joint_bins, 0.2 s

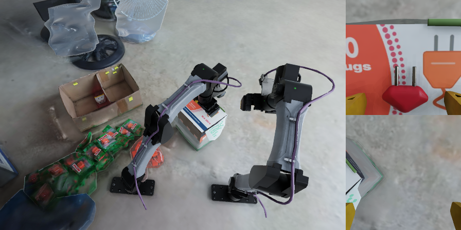R joints -13 78 97 -82 -6 -10, 280 -277 305, 47 0 -88, -2 -100 -1, 93. L joints -43 128 142 -92 1 6, 331 -80 207, 13 -14 -98, -76 -66 -1, 73. Camera -180 36 894, 56 4 -83, 7 -100 0

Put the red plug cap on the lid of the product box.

128 128 128 128 128 128 255 128 117 126 130 128 129 202
